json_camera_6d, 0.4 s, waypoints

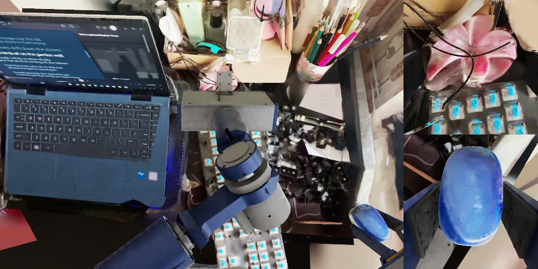R 300 162 514, -24 -19 95, 86 -49 12, 44. L 37 -93 599, -1 -40 92, 100 1 2, 86. Camera 592, -3 -30 -95
{"right": {"position": [0.300, 0.162, 0.514], "rotation": [-0.441, -0.852, -0.282, 0.864, -0.489, 0.125], "gripper": 0.044}, "left": {"position": [0.037, -0.093, 0.599], "rotation": [0.014, -0.917, -0.398, 1.000, 0.007, 0.017], "gripper": 0.086}}

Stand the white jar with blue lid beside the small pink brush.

{"right": {"position": [0.302, 0.164, 0.520], "rotation": [-0.442, -0.853, -0.279, 0.864, -0.488, 0.126], "gripper": 0.030}, "left": {"position": [0.037, -0.096, 0.607], "rotation": [0.013, -0.917, -0.400, 1.000, 0.009, 0.012], "gripper": 0.086}}
